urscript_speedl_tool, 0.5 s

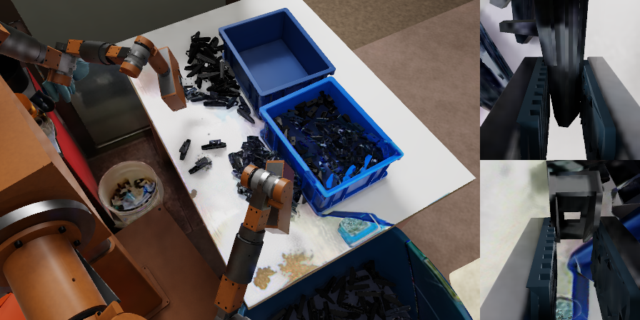R 133 921 408, 40 90 16, 13 -23 96, 13. L -178 921 785, 19 95 23, 21 19 -96, 11. Camera 988, 0 86 52, 100 0 0

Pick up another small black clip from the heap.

speedl(in_tool([-0.007, -0.014, -0.007, -0.07, 0.33, 0.32]), a=5) # right
rq_move(237) # right
speedl(in_tool([-0.003, 0.044, -0.019, 0.13, 0.26, 0.35]), a=5) # left
rq_move(255) # left
